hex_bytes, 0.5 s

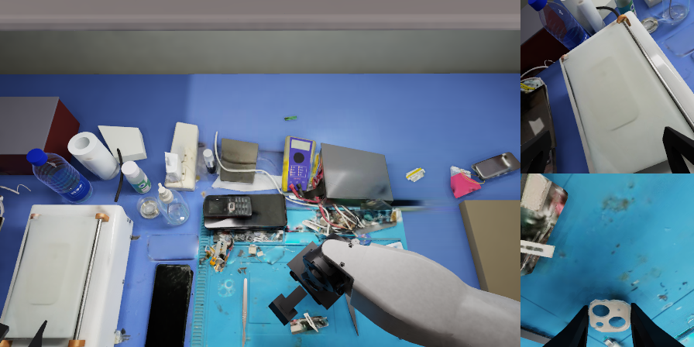R 107 725 101, 0 100 0, -66 0 76, 33. L -368 556 25, -1 64 77, 84 42 -34, 89. Camera 743, 0 91 42, 100 0 0

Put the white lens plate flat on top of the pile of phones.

7F38086E0800800800C2A800800800800800800029
